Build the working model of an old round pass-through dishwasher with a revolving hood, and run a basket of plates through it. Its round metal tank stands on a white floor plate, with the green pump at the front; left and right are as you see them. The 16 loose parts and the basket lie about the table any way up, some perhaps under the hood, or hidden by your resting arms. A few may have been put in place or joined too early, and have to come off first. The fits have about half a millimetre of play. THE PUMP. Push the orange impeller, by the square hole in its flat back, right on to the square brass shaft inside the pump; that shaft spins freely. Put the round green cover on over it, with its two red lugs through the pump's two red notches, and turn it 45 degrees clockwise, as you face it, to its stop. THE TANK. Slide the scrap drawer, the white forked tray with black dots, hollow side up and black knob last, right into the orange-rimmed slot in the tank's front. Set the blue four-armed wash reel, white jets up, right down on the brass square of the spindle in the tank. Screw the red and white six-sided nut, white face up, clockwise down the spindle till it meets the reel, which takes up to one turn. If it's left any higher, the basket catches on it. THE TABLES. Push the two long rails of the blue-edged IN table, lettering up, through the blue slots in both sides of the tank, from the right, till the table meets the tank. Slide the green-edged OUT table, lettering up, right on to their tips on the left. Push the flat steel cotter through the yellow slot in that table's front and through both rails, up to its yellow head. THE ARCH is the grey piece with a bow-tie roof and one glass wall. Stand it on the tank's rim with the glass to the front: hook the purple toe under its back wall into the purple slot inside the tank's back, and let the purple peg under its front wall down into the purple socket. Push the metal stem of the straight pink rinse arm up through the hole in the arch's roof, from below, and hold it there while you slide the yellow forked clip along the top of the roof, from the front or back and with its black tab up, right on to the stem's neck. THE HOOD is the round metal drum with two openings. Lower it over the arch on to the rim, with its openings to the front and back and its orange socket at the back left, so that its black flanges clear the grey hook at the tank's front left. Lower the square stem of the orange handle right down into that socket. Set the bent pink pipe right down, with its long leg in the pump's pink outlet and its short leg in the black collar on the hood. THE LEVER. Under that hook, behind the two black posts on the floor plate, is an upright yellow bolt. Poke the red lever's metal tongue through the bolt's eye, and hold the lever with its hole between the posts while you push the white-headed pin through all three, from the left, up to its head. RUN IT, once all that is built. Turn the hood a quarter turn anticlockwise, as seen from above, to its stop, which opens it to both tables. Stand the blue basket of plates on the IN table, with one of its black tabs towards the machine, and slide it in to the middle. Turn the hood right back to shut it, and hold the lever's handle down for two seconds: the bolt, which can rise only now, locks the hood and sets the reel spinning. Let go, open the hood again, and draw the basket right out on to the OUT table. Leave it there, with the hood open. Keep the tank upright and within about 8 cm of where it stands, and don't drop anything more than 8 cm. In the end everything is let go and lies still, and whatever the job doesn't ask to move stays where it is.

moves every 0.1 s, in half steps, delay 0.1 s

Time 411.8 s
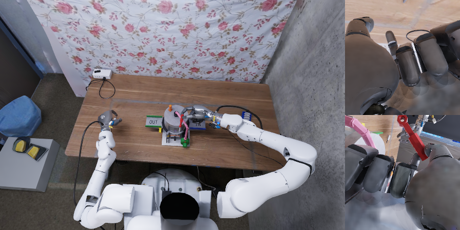C559 R523732391410517461525446420012e631679312 L419785418518592536428487569025e412753274

L492526502507468488500
L490530502507466486500
L488530503507466486500
L490528502505468488500
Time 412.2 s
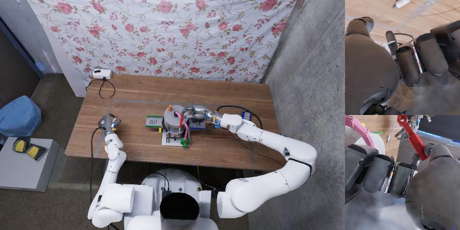C559 R523732391410517461525446420012e631679312 L415791419516588545413491548025e425760276

L494516500504480492500
L496512502504484494500
L490514502504480494500
L492516502504480492500
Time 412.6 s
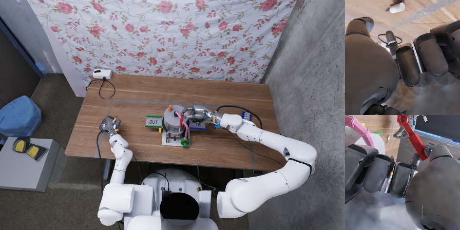C559 R523732391410517461525446420012e631679312 L413794419513586550406495533025e434763278

L496510502504486494500
L492510500502488496500
L490512500502486496500
L490512500504484494500
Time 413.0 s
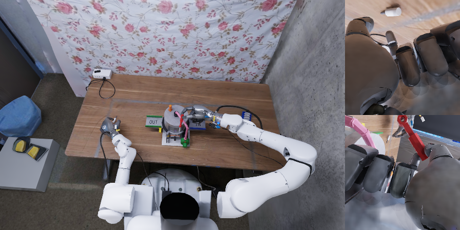C559 R523732391410517461525446420012e631679312 L412797419511584553403498523025e441765281

L494510500504486494500
L496506500502492498500
hold
hold
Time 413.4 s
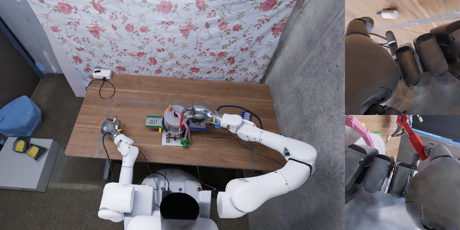C559 R523732391410517461525446420012e631679312 L411799419509583555401500516025e445765283

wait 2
L482518511500506500500
L469538521500510500500
L463546522498508500500
L471544523500506500500
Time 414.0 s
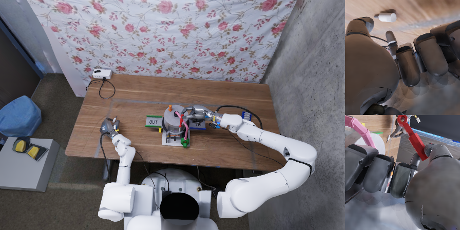C559 R523732391410517461525446420012e631679312 L408803422512583555402500520025e443765284

L485536523
L495530516
L500516510
L502504504
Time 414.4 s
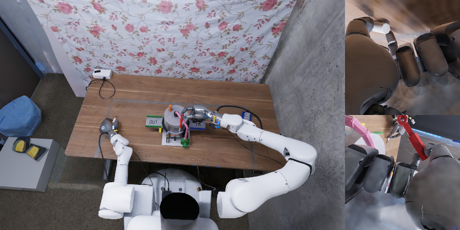C559 R523732391410517461525446420012e631679312 L405810426513583555402500522025e441764288

L502500502500500500473
L502500500500500500473
L502500500500500500492
L502500500500500500492
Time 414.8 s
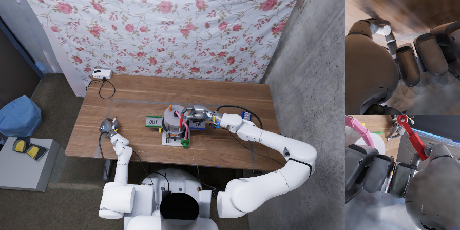C559 R523732391410517461525446420012e631679312 L405810426513583555402500522011e441764288

L502500500500500500492
L502482500
L500462500
L500442500
L500438498
L500462500
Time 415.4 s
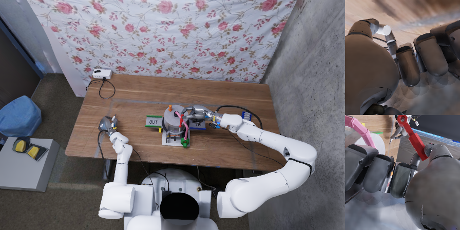C559 R523732391410517461525446420012e631679312 L405802426513583555402501522011e441764288

L502488500
L502502498
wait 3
R512498491510496506491 L519494485500510496492
R523498483523492511491 L537484474502520492492
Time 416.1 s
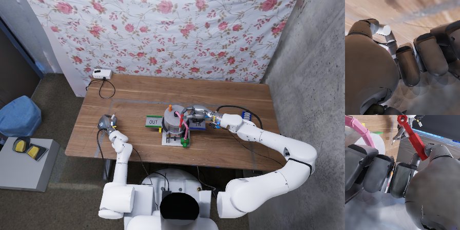C559 R523731390410517460526447419012e631679312 L407799426514582555403501523011e439764287

R537502480527494513491 L546478466503526488492
R539504478529494513491 L548476462503528488492
R529502487520496509491 L531482469502520492492
R525506487520496509491 L531482469502520492492
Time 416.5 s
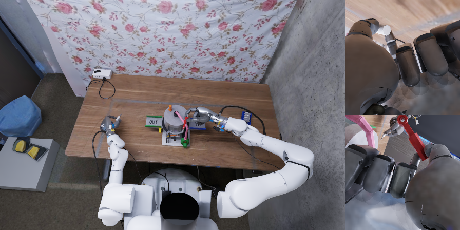C559 R528731386411518458534466412012e632685311 L416794421531580552409508540011e435763276

R529504481529494511491 L544476466504526490492
R523510485520496507491 L533482472502518492492
R517516485520496505491e491516518 L533486470500520492492
R515518477530494505491e487526525 L549480468501528488492
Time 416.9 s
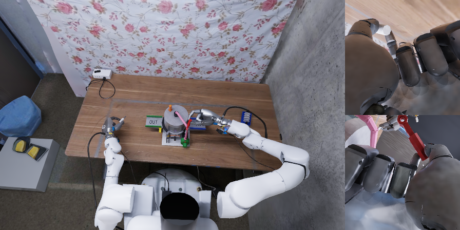C559 R533731382411519458540484410012e631690312 L425791415544576547417514554011e430761269

R513520483520496503491 L529486475502518494492
R507532486522500499491 L529490475502518492492
R497540476534498496491 L553488469501528488492
R499528486520498499491 L531492477500520494492
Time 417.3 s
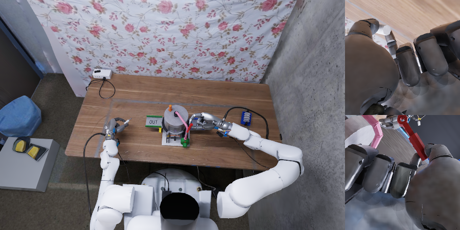C559 R534736377413528460543502410012e629695315 L435787410558571540429520568011e427759264

R492534492520502497491 L527494479500518494492
R479550483530502491491e501538488 L545492476499526488492
R483540487520502493491e501532486 L533498480500520492492
R486534493522506495491 L529498481500518492492
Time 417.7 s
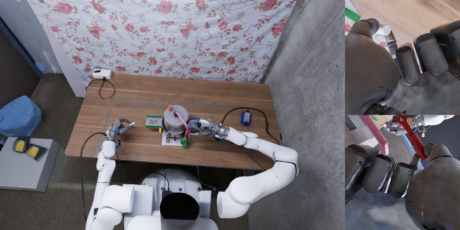C559 R531745373415539464544516412012e628701316 L443785405568567529443524578011e423757262

R477548485530504493491 L545496474497526488492
R481538487520502495491 L533500480498520492492e478490503
R481536487522502495491 L531498482500520494492
R475550481530502491491 L547496476500526490492
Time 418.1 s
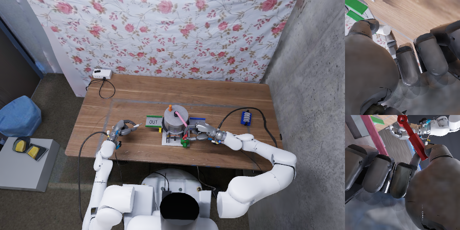C559 R528753371416547472543527414012e628705314 L450784401575563519455528585011e421756262

R481538485520502493491 L537498482500520492492
R483536485522504495491 L535496484500520492492
R479550481530504491491 L549492478499526488492
R481542481520502493491 L537494484500520492492
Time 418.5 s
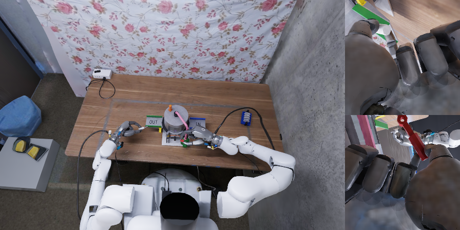C559 R523764366420558485545542421012e628708313 L460783396582557504475531592011e418755264

R481538483522502493491 L537496484500520492492
R477552481530502491491 L549494476499528488492
R479538479520502495491 L539498482500520490492
R477540479520502495491e499530482 L537500482500520492492
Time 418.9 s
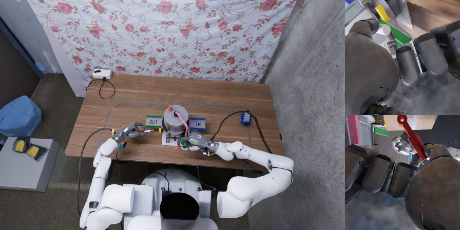C559 R520774363424565497547552429012e628712311 L469782391586551489493533594011e417755269

R475552477530502491491e497536478 L551498472499526488492
R481540481520502493491 L539498480500520492492
R477532485520500495491 L541502480500520492492
R473540487530500491491 L553500469499528488492
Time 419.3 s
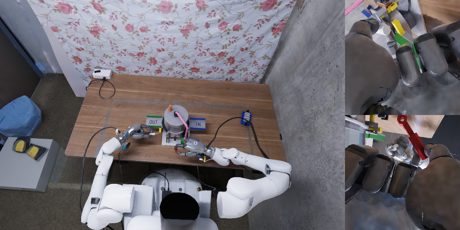C559 R515783359428569509550561438012e627717308 L478782386586545475510533594011e418756273

R479532485522500493491 L543502476498522490492
R478522491522498495491 L535502482498516492492
R470522499532494490491e488528495 L539500478500518492492
R464516502536492490491e486530499 L527500487500512494492e501500520
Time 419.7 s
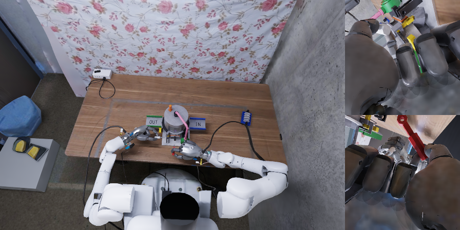C559 R511790357432570522555568453012e625721308 L486783380584539461526533591011e419757278

R467508512536494490491 L510498500e494498510
R467508518536492490491
R471508517530492493491
R483506517518496495491
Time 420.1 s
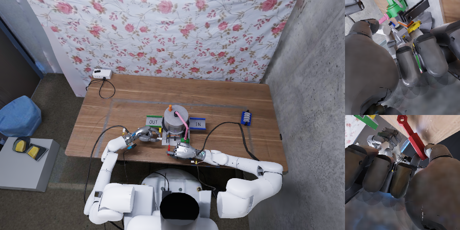C559 R504792358435568535563573475012e622725310 L489783379583537458530533589011e419757280

R495504520510500498491
R499502522
R501502522
R501502520
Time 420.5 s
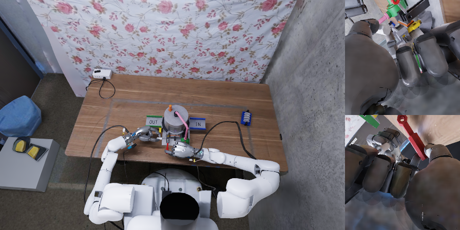C559 R502794361436566539564574480012e620727312 L489783379583537459530533590011e419757280

R501502518e494510498
R499502518502500498491e494510498
R501504516
R500500510
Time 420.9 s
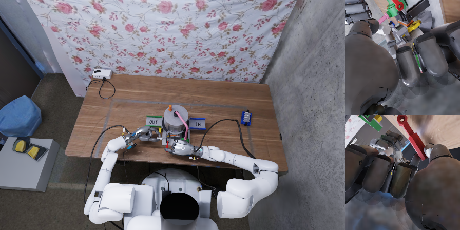C559 R502794365437566540565574481012e619728312 L489783379583537459530533590011e419757280

hold
hold
hold
R498500506500498500491
R499502512500496498491
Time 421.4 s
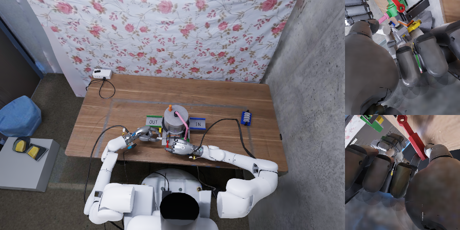C559 R502794366437567539565573481012e619728313 L489783379583537459530533590011e419757280

R501502514
R503500514
R500500510
R503500512
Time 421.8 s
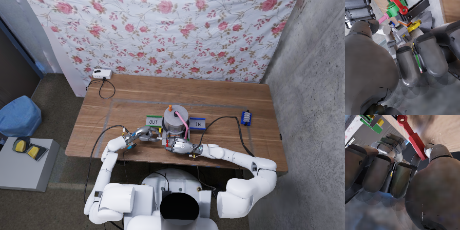C559 R502795367436567538566573482012e618728314 L489783379583537459530533590011e419757280

R501500516
R503500514
R503498514
R503498512
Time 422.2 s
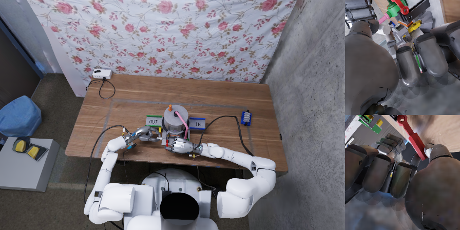C559 R502795367436567537566573482012e617729315 L489783379583537459530533590011e419757280

R503498512
R503498512
R505498512
R505498512
R503498512
R503498512
R505498512
R505498512
R505498512
R505498512
R502496506502504494491
R502496498502504492491
R502492494502502494491
R498494492
